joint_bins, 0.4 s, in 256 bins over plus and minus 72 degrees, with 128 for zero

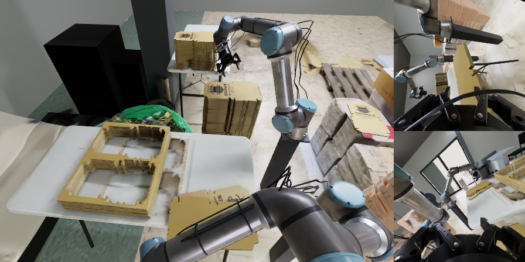R joints 40 -61 69 -30 -70 45, 425 -432 315, -30 89 -36, 83 5 -55, 87. L joints 115 -36 55 -49 -127 74, 536 489 109, -38 -84 -40, 20 35 -92, 65. Camera 519 698 948, 7 -70 -71, -100 -10 0

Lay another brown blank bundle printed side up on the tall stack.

128 128 128 128 128 128 254 130 130 126 130 126 128 191
